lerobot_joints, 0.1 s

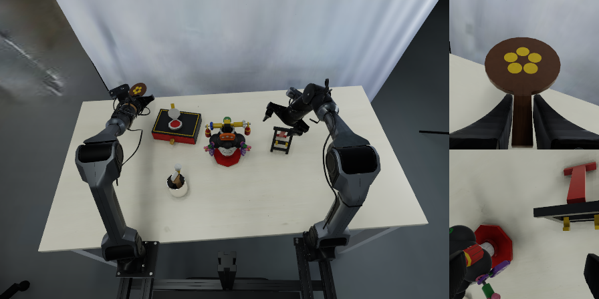R joints 3 105 -82 22 62 19, 398 -212 179, 22 33 -92, -41 -82 -40, 99. L joints 6 122 -81 29 -5 -48, 589 334 149, 87 6 -50, 22 -94 26, 15. Camera -161 4 934, 53 -2 -85, -5 -100 -1
{"right_j1.pos": 3.1, "right_j2.pos": 104.8, "right_j3.pos": -82.3, "right_j4.pos": 22.4, "right_j5.pos": 61.6, "right_j6.pos": 19.5, "right_grip.pos": 100, "left_j1.pos": 6.0, "left_j2.pos": 121.9, "left_j3.pos": -80.8, "left_j4.pos": 29.5, "left_j5.pos": -5.4, "left_j6.pos": -48.3, "left_grip.pos": 15}

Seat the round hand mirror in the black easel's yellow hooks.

{"right_j1.pos": 0.7, "right_j2.pos": 103.1, "right_j3.pos": -80.5, "right_j4.pos": 30.3, "right_j5.pos": 61.6, "right_j6.pos": 17.5, "right_grip.pos": 100, "left_j1.pos": 2.2, "left_j2.pos": 117.8, "left_j3.pos": -78.2, "left_j4.pos": 24.3, "left_j5.pos": -0.9, "left_j6.pos": -53.0, "left_grip.pos": 0}
